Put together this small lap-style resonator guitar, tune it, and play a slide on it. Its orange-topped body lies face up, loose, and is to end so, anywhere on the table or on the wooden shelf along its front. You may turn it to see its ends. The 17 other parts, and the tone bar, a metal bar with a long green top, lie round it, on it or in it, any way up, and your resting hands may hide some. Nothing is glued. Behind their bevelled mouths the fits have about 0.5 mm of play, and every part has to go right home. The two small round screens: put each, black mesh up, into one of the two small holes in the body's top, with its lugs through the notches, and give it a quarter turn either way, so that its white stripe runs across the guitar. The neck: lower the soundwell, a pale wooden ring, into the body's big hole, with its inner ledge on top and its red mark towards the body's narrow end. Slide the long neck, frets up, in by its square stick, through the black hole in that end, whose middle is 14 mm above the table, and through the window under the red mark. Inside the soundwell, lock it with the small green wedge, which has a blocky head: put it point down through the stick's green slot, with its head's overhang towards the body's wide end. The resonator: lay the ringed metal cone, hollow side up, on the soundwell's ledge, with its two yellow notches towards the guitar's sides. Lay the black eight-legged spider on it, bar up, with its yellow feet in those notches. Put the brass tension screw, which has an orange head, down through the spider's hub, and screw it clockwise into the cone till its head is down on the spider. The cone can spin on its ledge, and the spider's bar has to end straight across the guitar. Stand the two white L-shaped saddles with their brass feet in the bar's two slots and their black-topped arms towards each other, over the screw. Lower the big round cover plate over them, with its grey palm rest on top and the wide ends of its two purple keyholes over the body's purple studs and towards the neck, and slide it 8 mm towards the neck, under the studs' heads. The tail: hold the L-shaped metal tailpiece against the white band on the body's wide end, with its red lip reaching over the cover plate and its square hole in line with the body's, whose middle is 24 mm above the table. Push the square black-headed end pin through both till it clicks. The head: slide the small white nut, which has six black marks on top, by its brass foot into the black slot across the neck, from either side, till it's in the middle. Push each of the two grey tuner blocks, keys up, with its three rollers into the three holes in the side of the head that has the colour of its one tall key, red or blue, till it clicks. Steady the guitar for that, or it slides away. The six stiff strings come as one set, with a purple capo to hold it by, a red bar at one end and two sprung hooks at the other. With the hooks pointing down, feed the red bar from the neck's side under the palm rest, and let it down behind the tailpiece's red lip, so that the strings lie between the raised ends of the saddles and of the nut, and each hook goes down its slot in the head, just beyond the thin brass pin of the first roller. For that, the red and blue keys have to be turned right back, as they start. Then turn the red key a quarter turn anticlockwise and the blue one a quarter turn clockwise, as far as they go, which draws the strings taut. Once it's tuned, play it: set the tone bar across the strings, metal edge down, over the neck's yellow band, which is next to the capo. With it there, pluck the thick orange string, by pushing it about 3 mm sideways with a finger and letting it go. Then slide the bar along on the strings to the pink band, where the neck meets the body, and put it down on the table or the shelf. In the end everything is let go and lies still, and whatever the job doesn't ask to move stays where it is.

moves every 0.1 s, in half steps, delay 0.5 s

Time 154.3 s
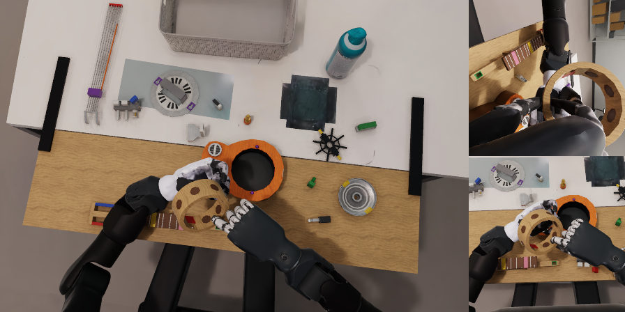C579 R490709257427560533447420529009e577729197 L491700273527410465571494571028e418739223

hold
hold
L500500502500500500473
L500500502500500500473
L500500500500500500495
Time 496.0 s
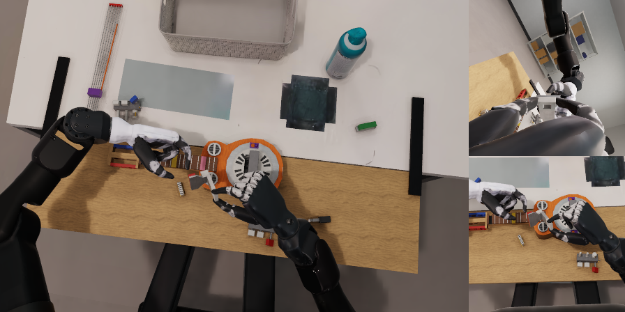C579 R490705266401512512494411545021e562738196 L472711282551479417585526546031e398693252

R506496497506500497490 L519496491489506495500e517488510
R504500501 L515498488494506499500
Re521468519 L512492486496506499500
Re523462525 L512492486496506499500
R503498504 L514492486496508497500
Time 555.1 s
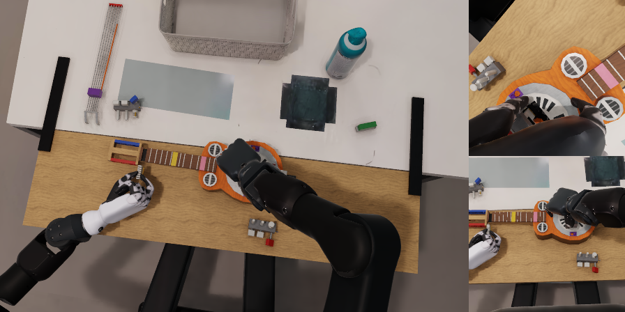C579 R499742283500597476435518574055e544650244 L444745284514545588599498485007e373722205

hold
hold
hold
hold
hold
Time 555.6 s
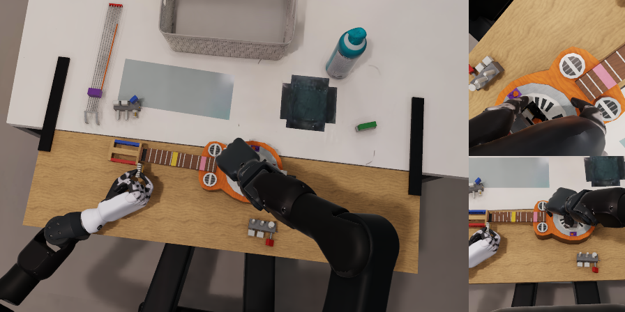C579 R498742284499597476435518574055e543650245 L444744284514545588599498485007e374724204

hold
R498502502493500493500
R496504503486500486500
R494504503491500489500
R492504503
R503512494498500498500
R508518487494500497500
R512524484491500495500
R514528480491500495500
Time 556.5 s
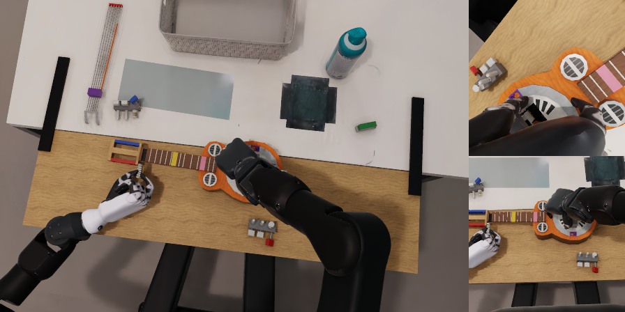C579 R498743283504595470436525573055e541651245 L444744284515545588599498485007e374725204

R515532478491500493500
R515530478491500493500
R517536476489500493500
R518540471489500493500
R520544469489500491500
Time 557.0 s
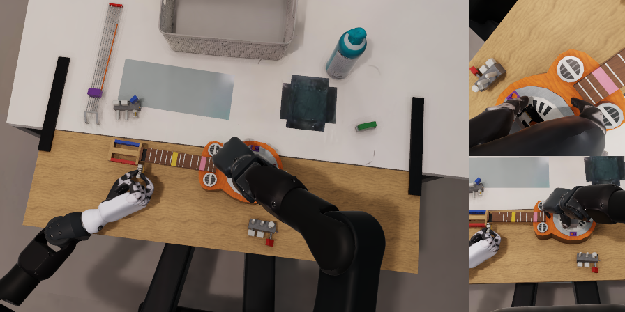C579 R497744284504595470436526572055e539651245 L444744284515545588599498485007e374725204

R522548465487500492500
R522548465487502492500
R522546465487502492500
R522546467487500492500
R522546467487500492500
R522546465487500492500
R522546465487500490500
R522546467489500489500
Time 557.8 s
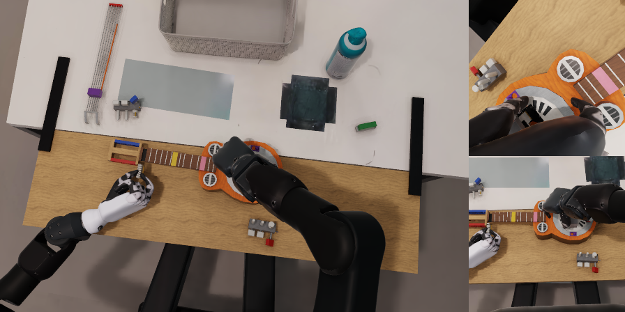C579 R497744284504595469436526572055e539651245 L444744284515545588599498485007e374725204

R522546467489500491500
R522546465487500492500
R523546461485500490500
R525546456485500490500
R525546458485500490500
R523546459485500490500
R525546458485500490500
R525546458485500490500
R525546458485500490500
R525546458485500490500
R525546458485500490500
R525546458485500490500
R525546458485500490500 L501500506
R523546459485500490500 L504502512500502502497
R525546458485500490500 L504502514
R525546458485500490500 L503498510
R525546458485500490500 L503498504e508510499
R525546458485500490500 Le507510495
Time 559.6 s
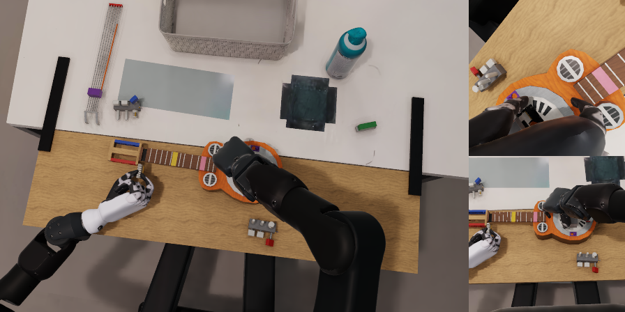C579 R497744284504595469436526572055e539651245 L444744284515545588599498485007e375725204

R525546458485500490500
R523546459485500490500
R523546459485500490500
R525546458485500490500
R525546458485500490500
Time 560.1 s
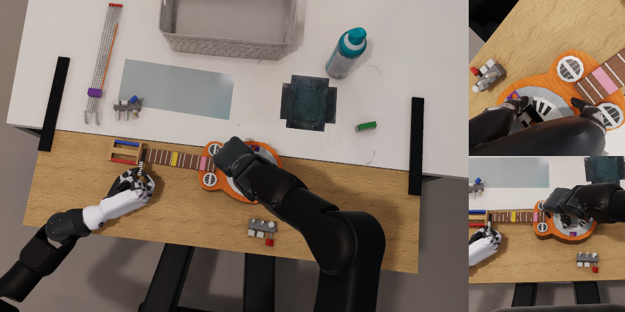C579 R497744284504595469436526572055e539651245 L445745286515545588599499484007e376725206

R525546458485500490500 L500500502500502502497
R525546458485500490500 L501500504
R525546458485500490500 L499498508
R525546458485500490500 L499496510
R525546458485500490500 L499494510502500500497e512512498
R525546458485500490500 L499494510e514516498
R523546459485500490500 L500494512
R525546458485500490500 L498498512
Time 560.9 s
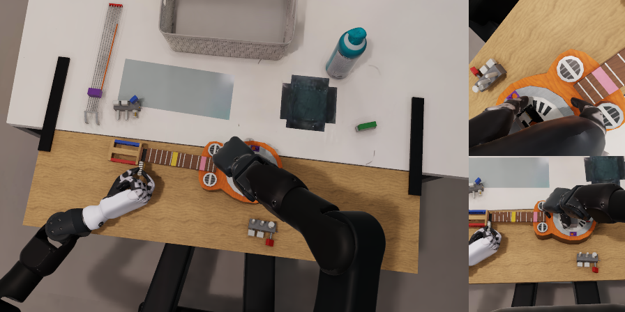C579 R497744284504595469436526572055e539651245 L445745286515546588599499483007e376726205

R525546458485500490500 L500500512
R525546458485500490500 L500500514
R525546458485500490500 L499500510
R525546458485498490500 L499500508
R525546458485498490500 L499500506
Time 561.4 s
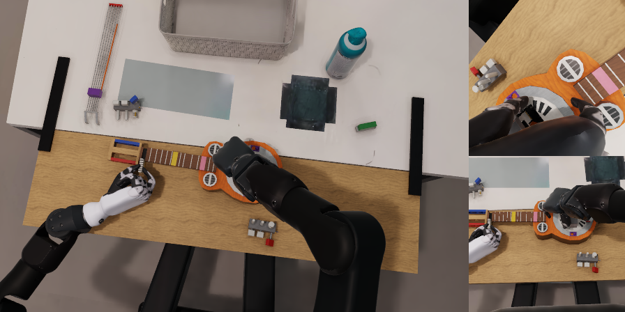C579 R497744284504595469436526572055e539651245 L445744288516545588598499483007e378728206

R523546459485500490500 L499500506
R523546459485500490500 L499500506
R525546458485500490500 L499500506
R525546458485498490500 L499500506
R525546458485498490500 L499500506
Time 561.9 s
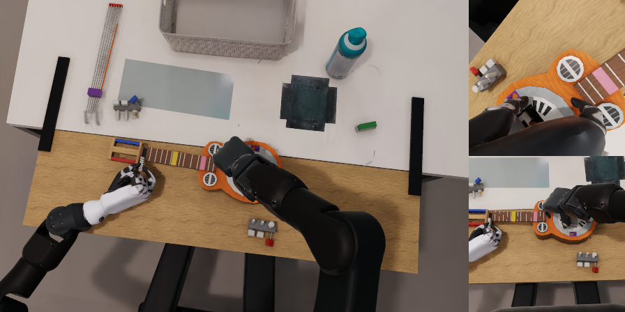C579 R497744284504595469436526572055e539651245 L445744288516545588598499482007e379728207

R523546459485500490500 L497498506
R523546459485500490500 L497494504502498500497
R525546458485500490500 L497494508502498502497
R525546458485498490500 L499496510503498506497
R525546458485498490500 L498494512502498502497
R523546457485500490500 L498496514499500496497
R523546457485500490500 L498496514499500492497
R523546457485498490500 L498498514499498492497e516514502
R523546457485498490500 L498498514502496498497e514512502
R522546455483498490500 L500496512503498504497
R522546455483498490500 L499496508
R522546455485498490500 L499496508
R522546455485498490500 L497496506
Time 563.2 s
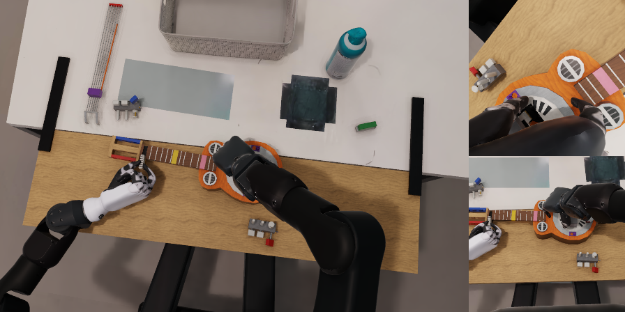C579 R497744284503595469437526573055e539652245 L446744290518545588598498481007e379728208

R522546455485498490500 L497496506
R522546455485498490500 L499496504
R522546455483498490500 L499496504
R522546455483498490500 L497496506
R522546455485498490500 L497496504
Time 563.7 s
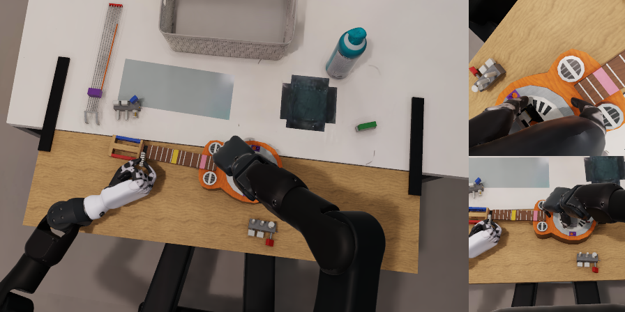C579 R497744284503595469437526573055e539652245 L446744291517545588598498482007e381729208

R522546455485498490500 L499496504
R522546455485498490500 L499496506
R522546455485498490500 L492498503
R522546455483498490500 L488498502
R522546455483498490500 L491500505501496504497
R522546455485498490500 L493500507501496506497
R522546455485498490500 L493500509503498504497
R522546455485498490500 L493500511504498497497
R522546455485498490500 L494500513501498496497
R522546455483498490500 L492500515497496494497
R522546455483498490500 L492500517498496498497
R524546454482498488500 L494500517499496504497
R524546452484498488500 L494498513501496504497
R522546453485498490500 L493498511
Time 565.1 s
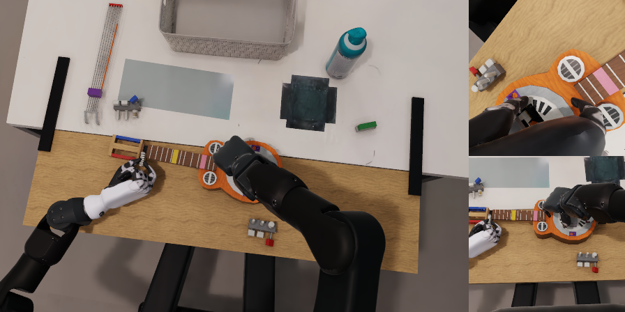C579 R497744284503595469437526573055e539652245 L446744291518544588598499481007e381729209

R522546453483498490500 L493498509
R522546453483498490500 L493500509
R522546453483498490500 L493498509
R524546452483498490500 L493498509
R524546452482498488500 L493498509
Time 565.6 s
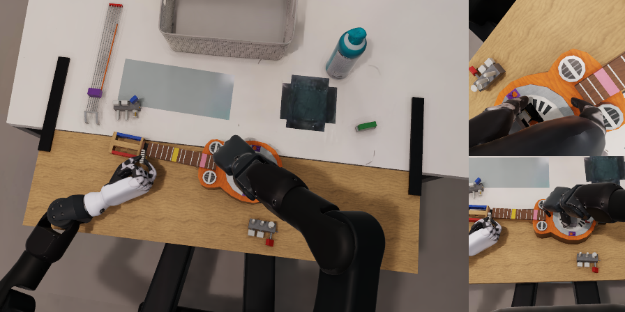C579 R497744285503595469437526573055e539652245 L446744293518544588598498481007e382729210

R522544453483498490500 L493498509
R522544453483498490500 L491498505500502500497
R524546452482498488500 L486498502500508498497
R524546452482498488500 L488498502500506498497
R522546453483498490500 L490498503
R524546452482498488500 L492498503
R524546452482498488500 L492498503
R524546452483498490500 L492498503
R524546452483498490500 L492498503
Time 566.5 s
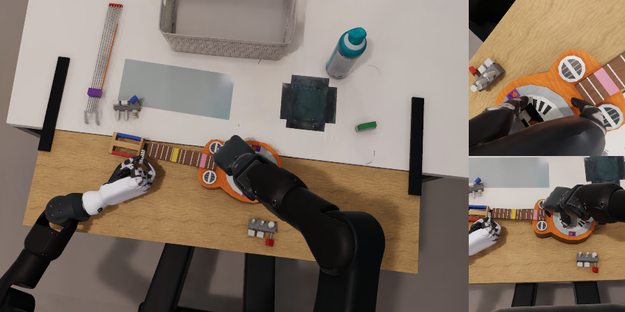C579 R497744285503595469437526573055e539652245 L446744293521545587597497478007e381728211

R524546452482498488500 L492500503
R524546452482498488500 L492500503
R524546452483498490500 L493498505
R524546452483498490500 L495498505
R524546452482498488500 L498500502500500500497
R522546453483498490500 L502500500
R524544452483498490500
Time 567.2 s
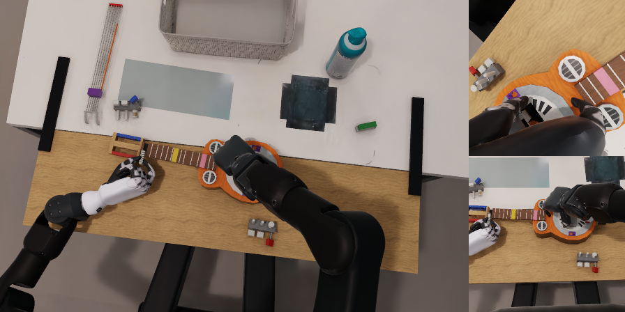C579 R497744285503595469437526573055e539652245 L445744293522545587597497477007e381728211

R524546452482498488500
R522546453482498488500
R522546453483498490500
R524546452482498488500
R524546452482498488500
R524546452483498490500
R524546452483498490500
R524546452483498490500 L503500504498502500497
R524546452483498490500 L505500505
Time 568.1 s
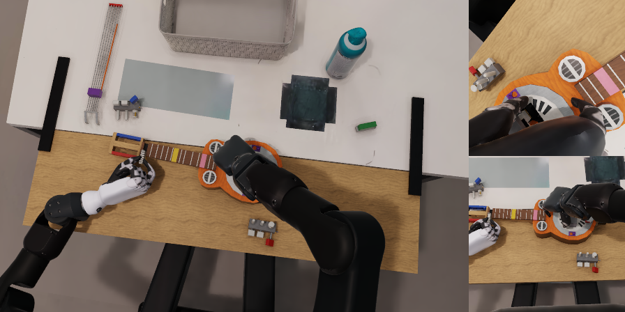C579 R497744285503595469437526573055e539652245 L446744293522545587597497477007e381728211

R522546453483498490500 L507500507496502499497
R522546453483498490500 L507500507496500497497
R522546453483498490500 L505500507
R524546452483498490500 L503500506498502502497
R524546452483498490500 L505500507
R524546452483498490500 L507500507501502506497
R524546452483498490500 L507500507500500502497
R522546453483498490500 L505500507500500498497
R522546451483498490500 L503502506
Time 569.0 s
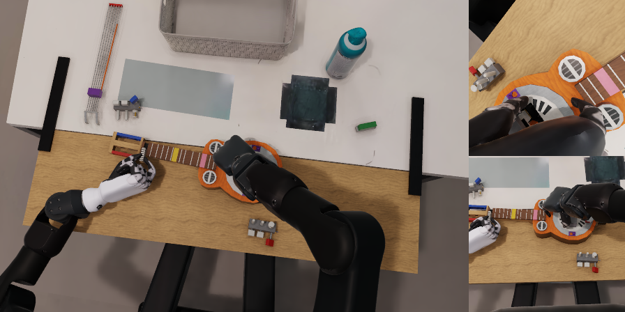C579 R497744285503595469437526573055e539652245 L446744294522546586597496477007e382728212

R522546451483498490500 L503502506
R522546451483498490500 L503502504
R524544452482498488500 L503502504
R522546453482498488500 L503502504
R524546452482498488500 L503502504
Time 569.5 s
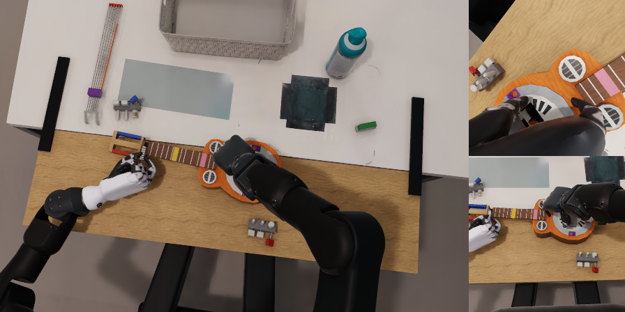C579 R497744285503595469437526573055e539652245 L446744295522547586597497476007e382727213

R524546450482498488500 L503502504
R524546452483498490500 L503502504
R524546452483496490500 L500504502498500500514
R524546450482498488500 L500504498
R522546451483498490500 L502504498
R522546453483498490500 L509504493500502498493
R522546451482498488500 L511504494500504498493
R524546450482498488500 L512504498
R522546453483498490500 L506504503
R522546451483498490500 L504504503498506500500
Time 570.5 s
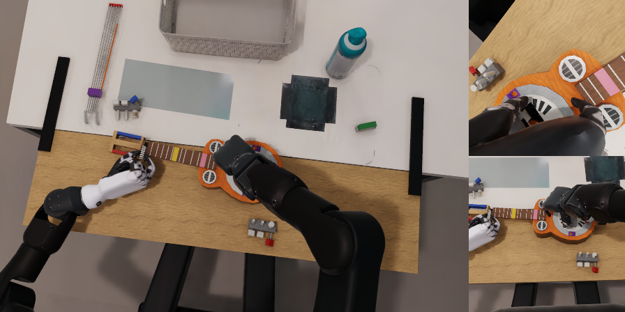C579 R497744285503595469437526573055e539652245 L445744296521547586597497478012e382727214

R524546452482498488500 L506506503
R524544452482498488500 L508506503
R524546452482498488500 L508506503
R524546452482496488500 L506506503
R524546452482498488500 L506506501
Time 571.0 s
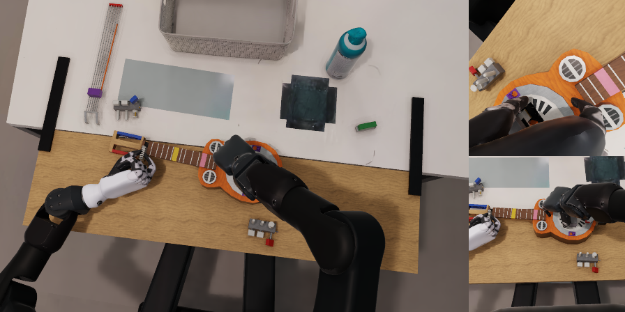C579 R497744285503595469437526573055e539652245 L446744296522546586597497476008e383727214

R522546451483498490500 L506506497
R524546450483498490500 L505506495
R522546451483498490500 L505506495
R524546452483498490500 L505506495
R524546452483498490500 L506504497
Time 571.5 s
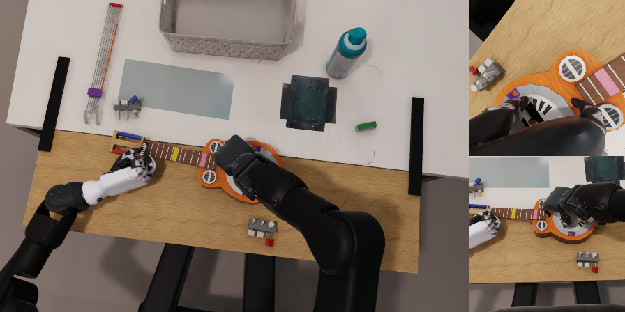C579 R497744285503595469437526573055e539652245 L446744298523546586597497475008e383727216

R522546451483498490500 L504504497
R522546451483498490500
R522546453483498490500
R522546451483498490500
R524546450483498490500 L502500502
R524546452482498488500 L504500503
R522546453483498490500 L503500508
R522546451483498490500 L503498508
R524546450482498488500 L503498508
R524546452482498488500 L503498506
R524546452483498490500 L503500504
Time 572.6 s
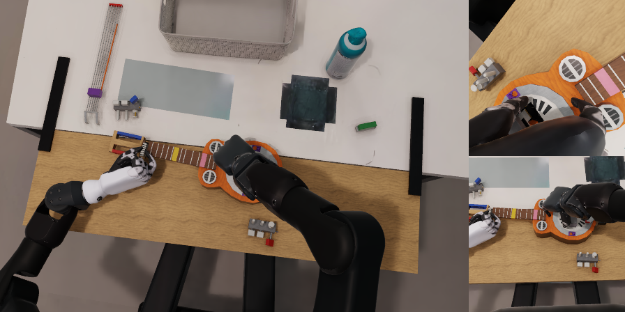C579 R497744285503595469437526573055e539652245 L446744298524546585597497475008e384727217

R522546451482498488500
R522546451483498490500
R524546450483496490500
R522546453482498488500
R522546451483498490500
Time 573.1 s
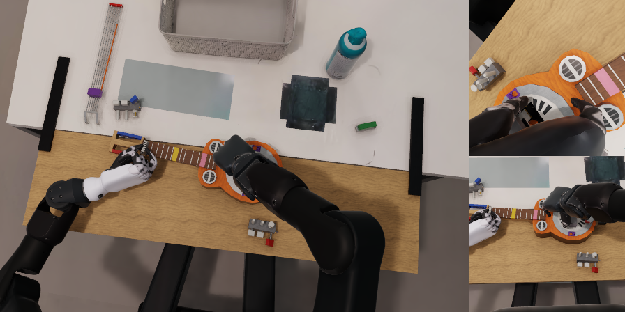C579 R497744285503595469437526573056e539652245 L447744300523546585597497475008e385727218

R524546450483498490500
R524546452483498490500
R522546453483498490500 L502500502
R522546453483498490500 L503500504
R522546451483498490500
R522546451483498490500
R522546453485498490500
R522546453483498490500
R522544451483498490500
R522546451482498488500
R524546452482498488500
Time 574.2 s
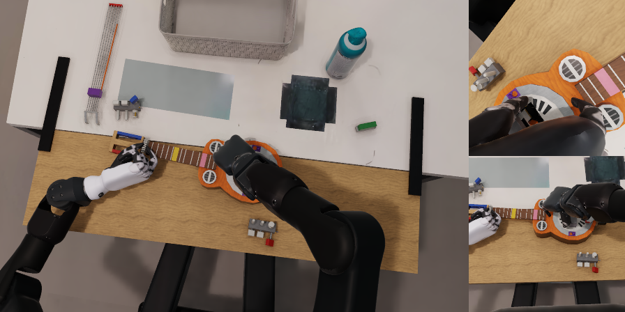C579 R497744285503595469437526573056e539652245 L447744300523546585597497476008e385727218

R524546452483496490500
R524546452482498488500 L500500498
R522546451483498490500 L499500496
R522546451483498490500
R522546453482498488500
R522546453482498488500
R524544452482498488500
R524546452483498490500
R524546452483498490500
R524546452483498490500
R522546453483498490500
R522546451483498490500 L498498500
R524546452483498490500 L498498498
R524546452482498488500
R522546451483498490500
R522546451483498490500
R524546452483498490500
R522544453483498490500
R522546453483498490500
R524546452483498490500
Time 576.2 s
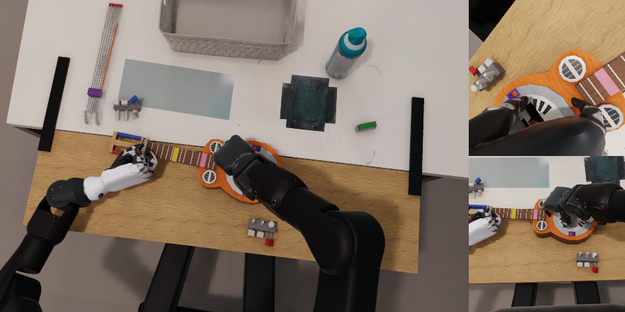C579 R497744285503595469437526573056e539652245 L447744300523547585597497475008e385727218

R522546451483498490500
R522546451483498490500 L498498500500500500513
R524546452482498488500 L500498500500500500513
R524546452483498490500 L498500502500500500507
R522546453483498490500
R524546450483498490500
R524546450483498490500
R522546453483498490500 L500492498
R522546453483498490500 L499486494
R522546453483498490500 L499472490
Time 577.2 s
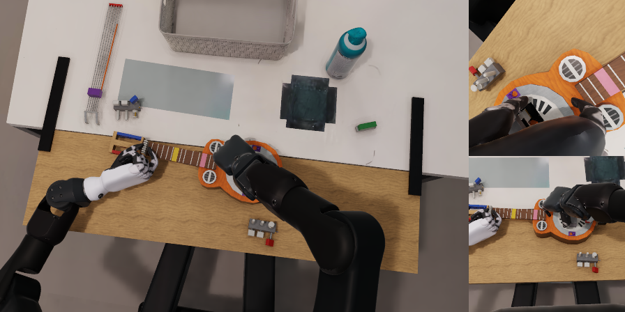C579 R497744285503595469437526573056e539652245 L447744300524547585597497475014e384727218

R522546453483498490500 L496466486
R524546452482498488500 L494460487
R522546451483498490500 L494460487
R522546453483498490500 L497474490
R524546452483498490500 L497490496
R524546452483498490500 L498500498
R522546453483498490500
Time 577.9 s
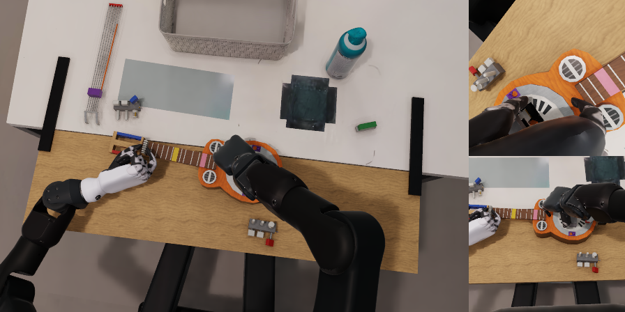C579 R497744285503595469437526573056e539652245 L447739298524547585597496475014e382725217

R522546451483498490500
R524546450483498490500
R524546452483498490500
R522546453483498490500
R522546451483498490500 L495502509489490491512
R522546451483498490500 L490506517478482483512
R522546453483498490500 L488506520475480479507
R522546453483498490500 L492508519473482479500
R524546452483498490500 L490508519473482479500
R524546452483498490500 L491506521473480477500
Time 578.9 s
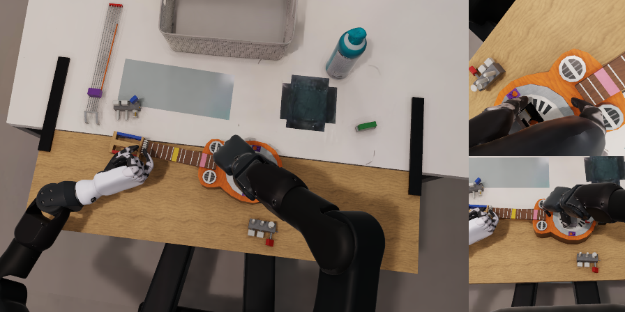C579 R497744285503595469437526573056e539652245 L446735297523548585597495476016e380723216

R522546453483498490500 L491508521473480477500e501496506
R522546451483498490500 L491508521473480479500e497492508
R522546451483498490500 L489510522476480483500
R522546453483498490500 L487502524475480481500
R522546453483498490500 L489502522475480479500
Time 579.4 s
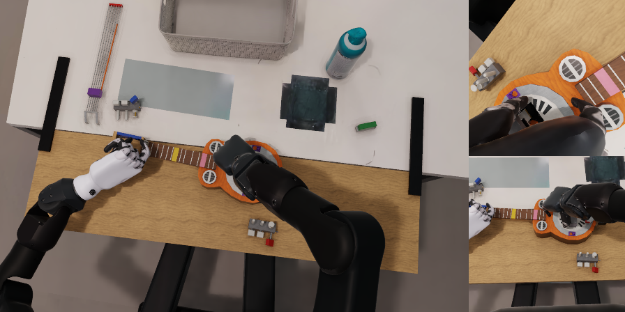C579 R497744285503595469437526573056e539652245 L443736302519563575597475496023e381726215

R524546450483498490500 L491504521475480477500e502494514
R524546450483498490500 L493504523475480477500e500490516
R522546453483498490500 L489506524473482481500
R522546453483498490500 L487502526475480481500
R522546453483498490500 L487500526475480481500
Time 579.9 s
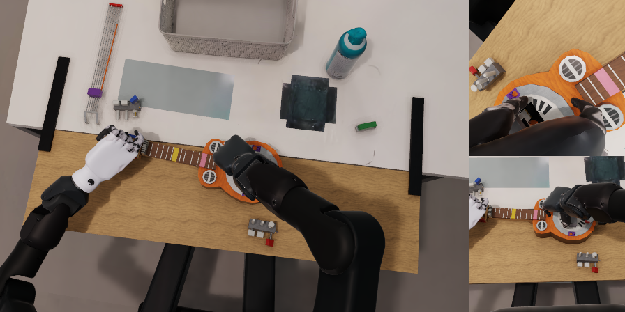C579 R497744285503595469437526573056e539652245 L439738307520576562589459522023e382726216

R522546453483498490500 L491500525475480479500
R522546451483498490500 L489500528475478477500
R522546451483498490500 L488500528475478477500
R522546453483498490500 L489502526475478477500e513494522
R522546453483498490500 L488502528475478479500e513492524
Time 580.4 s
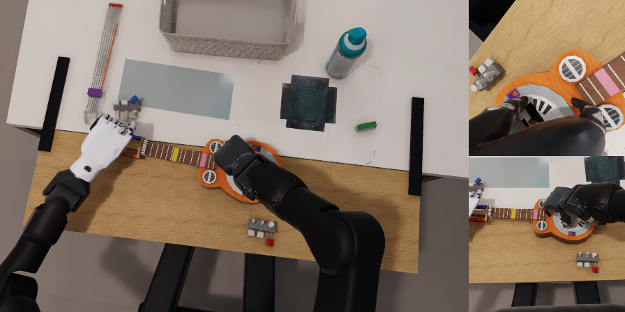C579 R497744285503595469437526573056e539652245 L437740312526585546575452547023e384726219

R524546452483498490500 L488502528475480481500
R524546452482498488500 L489502528475480479500
R522546453483498490500 L489500528475478477500
R524546452483498490500 L489500528473478477500
R524546450482498488500 L489500528473478477500
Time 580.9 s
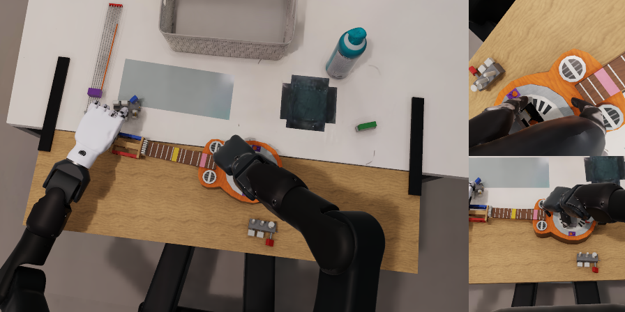C579 R497744285503595469437526573056e539652245 L433741317536588530555454570023e388726222

R522546453483498490500 L490498530475478479500
R522546453483498490500 L489498528475478479500
R522546453483498490500 L491500527475478477500
R522546453483498490500 L489500528475478477500
R522546453483498490500 L491502527475480479500
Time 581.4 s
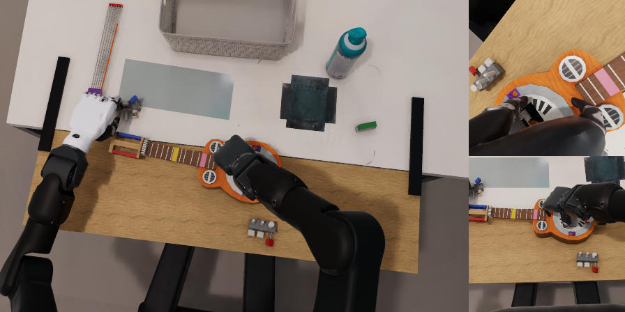C579 R497744285503595469437526573056e539652245 L430743322548586516533465588023e392725228

R522546451483498490500 L493500525477482481500
R522546453483498490500 L497498521484486486500e534492528
R522546453482498488500 L502502516489490489500e535498520
R522546453483498490500 L510508513491492489500
R524546452483498490500 L510512513491494491500
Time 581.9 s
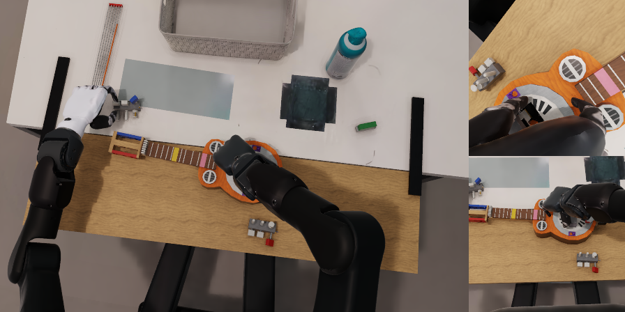C579 R497744285503595469437526573056e539652245 L427744328561579506512483598023e397722235

R524546452483498490500 L508510513491492493500
R522546453483498490500 L503504510494494497500
R522546451483498490500 L504500503
R524546450483498490500
R522546453483498490500
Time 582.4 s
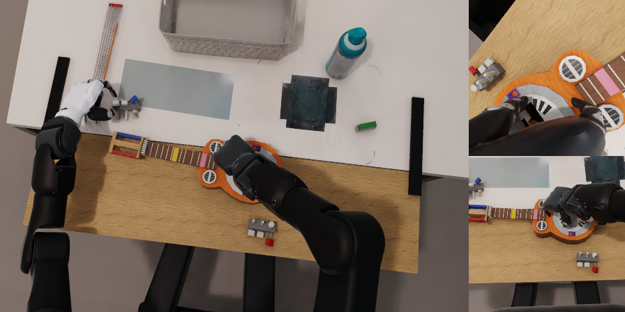C579 R497744285503595469437526573056e539652245 L426746331569572503501495600023e403720240

R522546453483498490500
R522546453483498490500
R522546453483498490500
R522546453483498490500
R524546452483498490500
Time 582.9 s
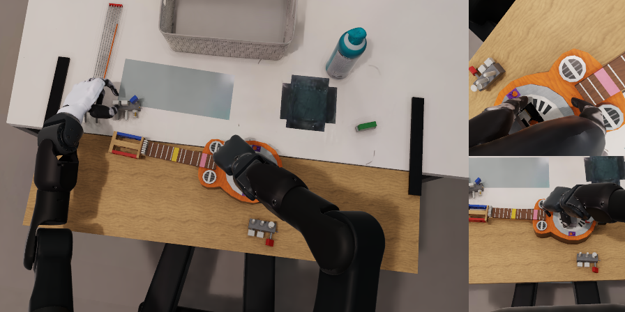C579 R497744285503595469437526573056e539652245 L427747333570571502498498600023e405719241

R522546453483498490500
R522546453483498490500 L508508501
R522546451483498490500 L512514500
R522546453483498490500 L514516498
R524546452483498490500 L510514499
R524546452483498490500 L510514501
R522546453483498490500 L510516499
R522546453483498490500 L508514499e524512499
R524546450483498490500 L506512499e524512499
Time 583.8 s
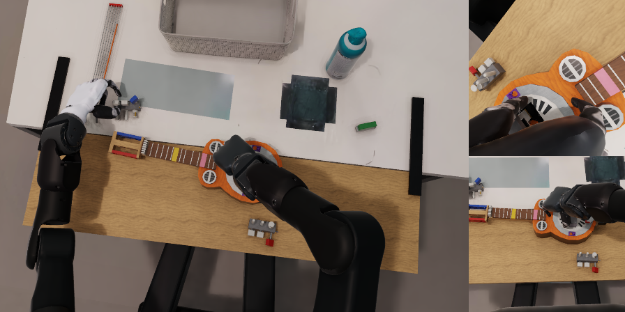C579 R497744285503595469437526573056e539652245 L428748332571570502498499600023e406720241

R522546451483498490500 L512508498
R522546453483498490500 L506506497
R522546453483498490500 L500504498
R522546453483498490500 L498504498
R522546453483498490500
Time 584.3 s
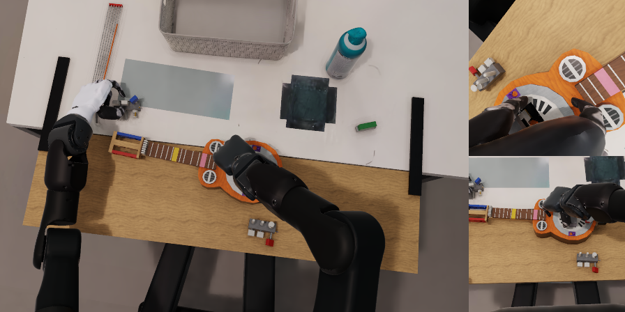C579 R497744285503595469437526573056e539652245 L430750333570572503498498600023e409721241

R522546453483498490500
R524546452483498490500
R524546452483498490500
R522546451483498490500
R522546453483498490500 L500500500500502500474
R522546453483498490500 L500500500500502500474
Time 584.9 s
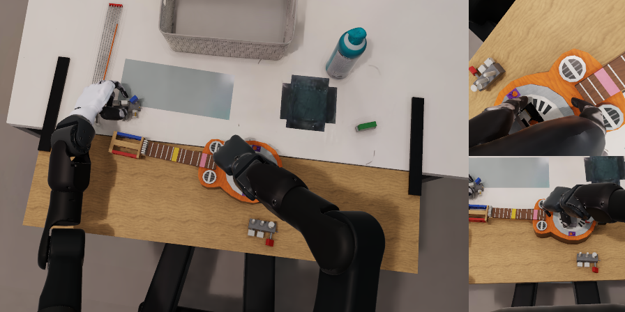C579 R497744285503595469437526573056e539652245 L431751333571571503498498600023e411722241

R524546452483498490500 L500500502500500500494
R522546453483498490500 L500500502500500500495
R522546453483498490500 L500500500500500500495
R522546453483498490500 L500500500500500500495
R522546451483498490500 L500490500
R524546452483498490500 L500484500
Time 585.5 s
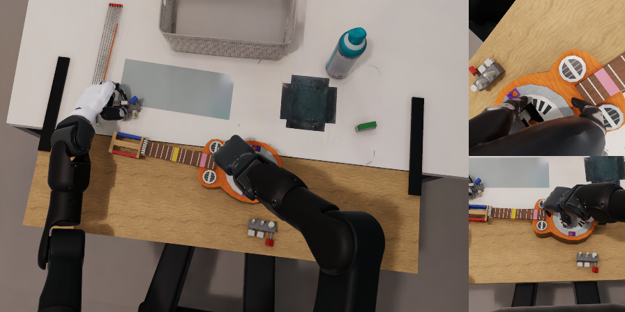C579 R497744285503595469437526573056e539652245 L432752332570571502499498600008e411722241

R524546452483498490500 L500460502
R522546453483498490500 L498442502
R522546453483498490500 L497450506
R522546453483498490500 L499472506e506498503
R522546453483498490500 L498492502e510502501
R522546451483498490500 L502496502
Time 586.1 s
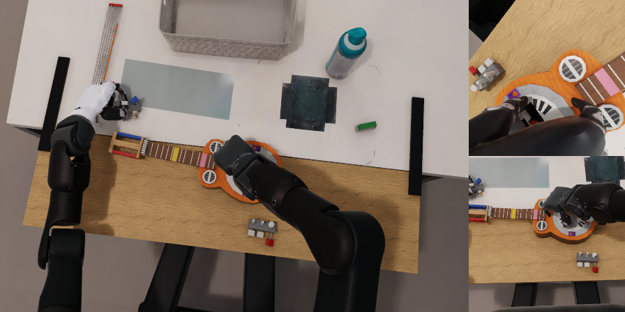C579 R497744285503595469437526573056e539652245 L432751332571571501499500600009e411722241

R522546451483498490500 L506498499
R524546452483498490500
R522546453483498490500
R522546453483498490500
R522546453483498490500 L511484492500506500495
